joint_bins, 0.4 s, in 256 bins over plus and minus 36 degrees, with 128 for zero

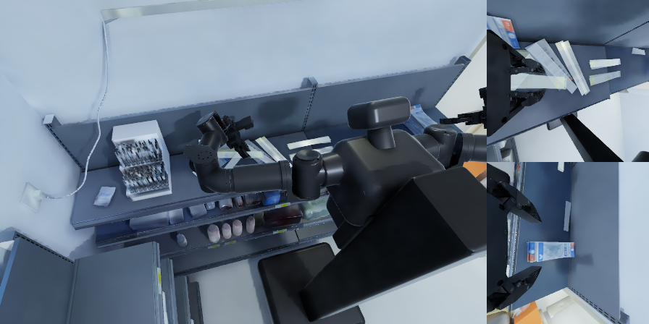R joints 112 -52 -92 -99 -80 16 34, 283 -679 178, 69 4 -72, 5 -100 -1, 103. L joints 107 101 96 -99 25 2 -71, 388 306 65, -9 -50 -86, -99 17 1, 36. Camera -367 512 1027, 59 -14 -80, -23 -97 0

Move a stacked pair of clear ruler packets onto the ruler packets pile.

128 128 128 128 128 128 128 255 119 123 134 120 132 137 118 47
